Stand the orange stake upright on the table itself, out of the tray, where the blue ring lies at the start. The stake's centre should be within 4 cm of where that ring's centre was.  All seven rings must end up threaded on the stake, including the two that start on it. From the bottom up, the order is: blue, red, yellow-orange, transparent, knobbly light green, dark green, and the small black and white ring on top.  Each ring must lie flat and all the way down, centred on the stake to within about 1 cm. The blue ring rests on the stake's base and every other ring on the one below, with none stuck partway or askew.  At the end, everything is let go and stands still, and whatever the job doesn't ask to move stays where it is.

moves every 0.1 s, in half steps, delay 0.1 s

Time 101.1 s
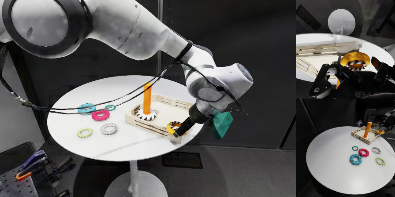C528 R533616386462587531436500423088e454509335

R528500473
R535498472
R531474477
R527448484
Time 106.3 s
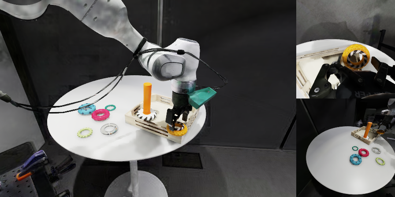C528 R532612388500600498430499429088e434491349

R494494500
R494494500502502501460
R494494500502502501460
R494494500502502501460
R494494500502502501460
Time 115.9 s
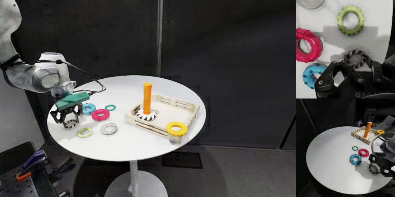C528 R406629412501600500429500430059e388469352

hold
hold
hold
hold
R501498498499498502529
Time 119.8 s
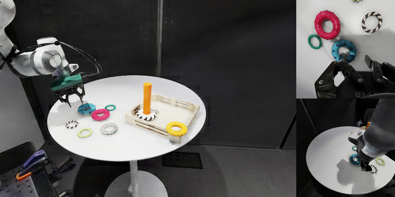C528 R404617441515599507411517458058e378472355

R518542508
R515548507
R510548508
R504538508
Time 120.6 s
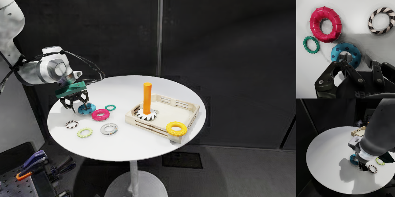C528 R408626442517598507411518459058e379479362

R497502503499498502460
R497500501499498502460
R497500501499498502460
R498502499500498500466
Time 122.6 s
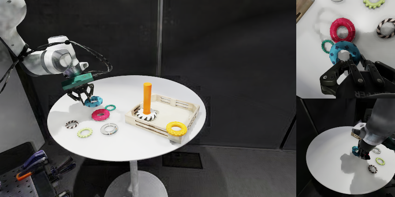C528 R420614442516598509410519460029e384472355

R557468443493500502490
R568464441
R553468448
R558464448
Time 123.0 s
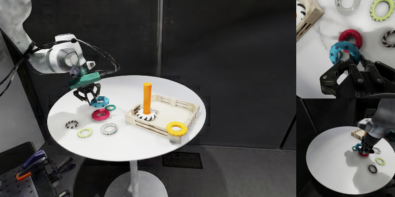C528 R428612438517598508410519461029e388470353

R560464446
R570462441495500503490
R553468450
R553466448
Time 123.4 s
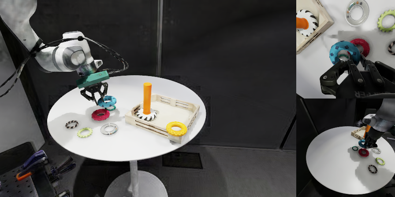C528 R440609433517598508410519461029e392468350

R556466447
R565464444495502503490
R548470451
R550468451
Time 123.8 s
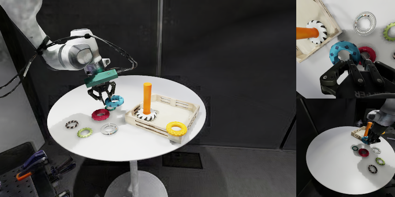C528 R449606429518598508410519462029e395467348

R553468450
R564464448
R549468455496500505490
R553472456498502506490
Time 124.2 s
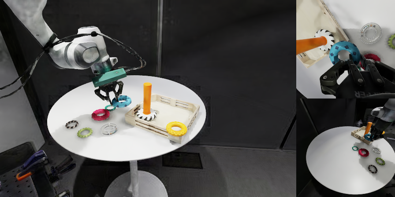C528 R461603423519598507410520462029e398466345

R549478462498502506490
R550482464498502506490
R547484467498502506490
R530486474498502506490
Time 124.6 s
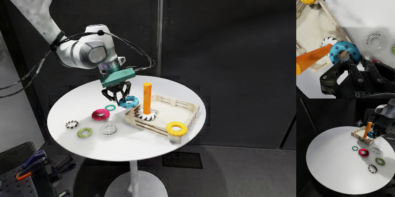C528 R470601418519598507409520463029e401466343

R514500484498500506490
R501512490496500507490
R496520494496500507490
R495524496498500506490
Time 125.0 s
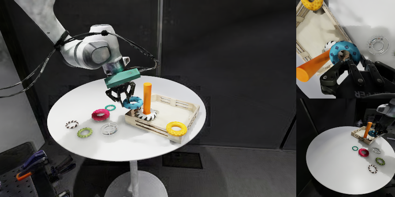C528 R474601416519598507409520464029e403466342

R497524497
R501522498
R504518499
R506518502
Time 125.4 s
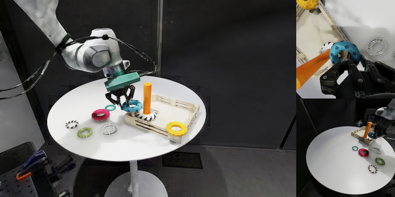C528 R473605415517598506409518463029e404467344

R506512502
R503506503
R503502503
R503500503
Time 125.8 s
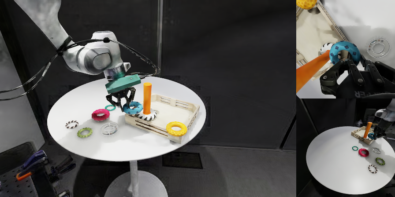C528 R474607415517598505409518463029e405468345

R501498503
hold
hold
hold
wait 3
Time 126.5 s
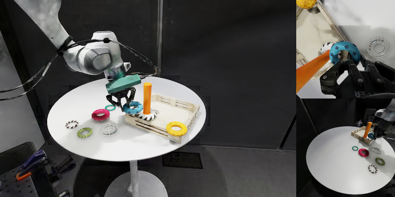C528 R474607415517598506409518463029e405468345

hold
hold
hold
hold
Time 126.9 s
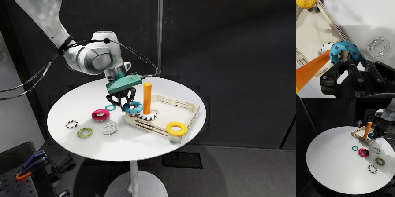C528 R474607415516598506409517463029e405468345

R500508500
R502514501
R502522501
R502526501
R502526501
R502522501
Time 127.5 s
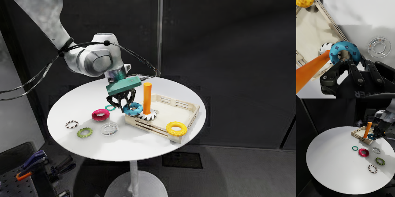C528 R474609415516598507409517463029e405469346

R504520501
R504518501
R504516501
R504512501
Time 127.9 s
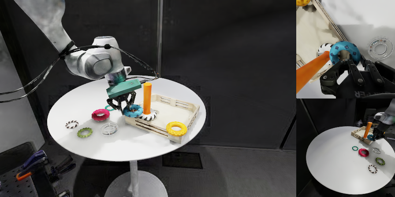C528 R474612415516598506409517463029e406470348

R501508503
R501506503
R501504503
R502504501
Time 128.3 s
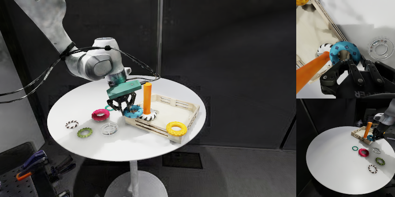C528 R474613415516598506409517463029e407471348

R502504501
R502504501
R502504501
R502504501
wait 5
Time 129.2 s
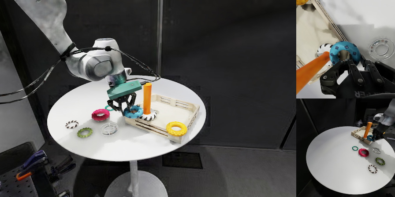C528 R474613415516598506409517463029e407471349

hold
R500498500500500500524
R500498500500500500524
R500498500500500500524
R498498499498500499516
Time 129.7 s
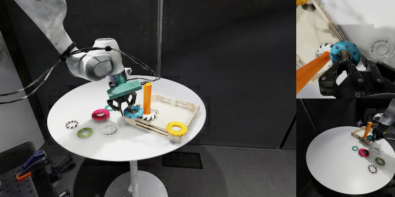C528 R474613415516598506409518463042e407471349

R495474496497500501506
R491450495
R488426492497500501535
R485406489497500503535
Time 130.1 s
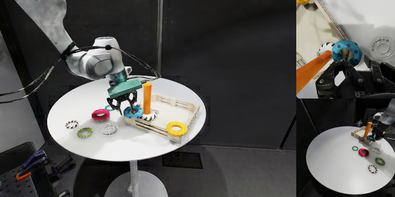C528 R475611417517598508409518464054e407470348

R497386491494502506532
R508372494491506508523
R522362503490508511513
R533360509490510511500
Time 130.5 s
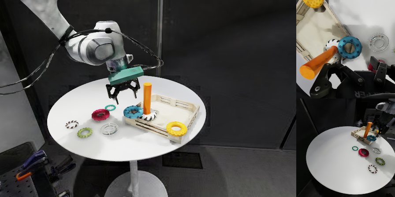C528 R476596419514599508408516464086e404466341

R544364515489512513500
R553370518489512515500
R566390529489514515500
R579408541489514515500
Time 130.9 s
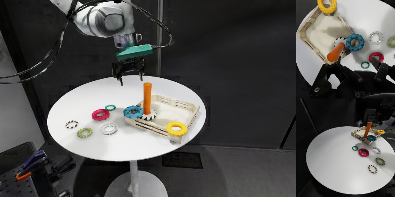C528 R482578422509599505406511467088e404463337

R582460546489510513500
R575506546490508511500
R564538542490506509500
R549546536490504509500
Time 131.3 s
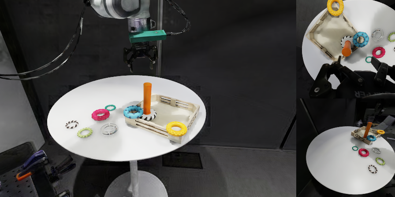C528 R494566428503600503404504473088e410468342

R530544525491502508500
R514534515494500506500
R504526508494500504500
R496520501494500504500
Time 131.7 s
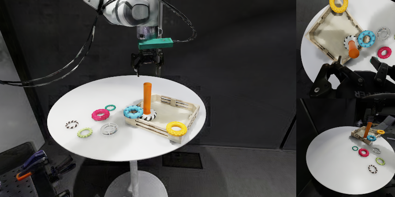C528 R500573432501600502403502474088e416476349

R494516498
R495518496
R495518496
R497518497
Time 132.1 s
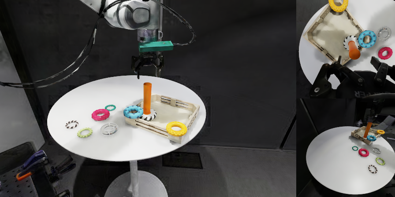C528 R500576432501600501404501474088e417477350

R496514499
R496508499
R497504501
hold
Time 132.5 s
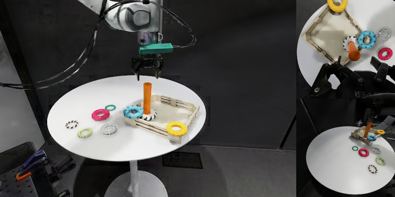C528 R500578432500600500404500474088e417478351

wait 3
R500522500
R502540501
R502556501
R505562504
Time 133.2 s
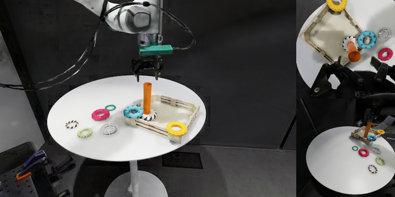C528 R499579432499600499404499474088e417479351

R505556504
R503548503
R501534503
R502522501
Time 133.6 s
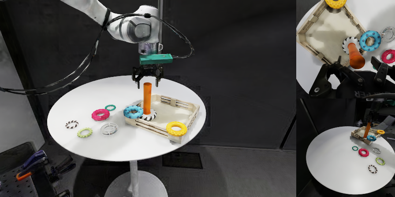C528 R500589432499600498403499474088e419482354

R500512500
R500506500
R500504500503500499460
R500502500503500499460
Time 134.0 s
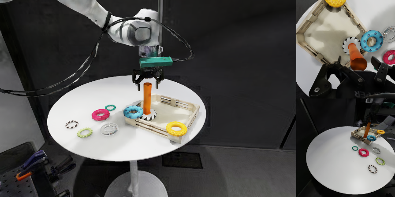C528 R500591432499600498403499474086e420483354

R499502497503500499460
R499502497501500498460
R499502497501500498460
R499502497501500498460
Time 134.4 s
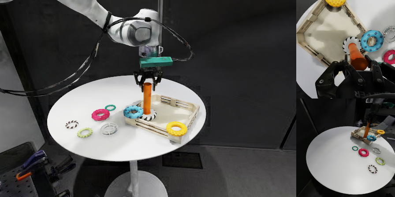C528 R500591432499600499403499474055e420483354

R499502497501500498460
R499502497501500498461
R499502497501500498461
R497502497501500498461
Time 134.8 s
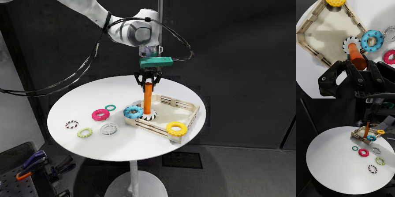C528 R500591432499600499403499474039e420483354

R497502497
R495502496
R495502496
R496502494
R496472494
R496444494
R496412494
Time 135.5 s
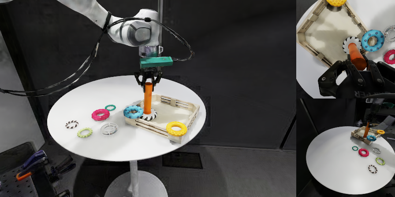C528 R500591433500600499403500474039e420483354

R494386494
R484368490
R479362487
R453392490493498502490
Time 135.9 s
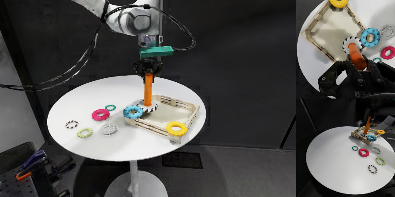C528 R500578434500600502404501474039e418479351

R428426495493500502490
R405456500491500501490
R414478492491500501490
R411484489490500499490
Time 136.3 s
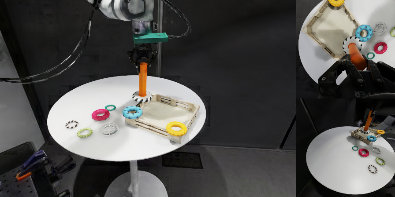C528 R492568437499600503404500472039e414474348

R410482487492500499490
R404480491494500498490
R421480490
R420480492497502495490
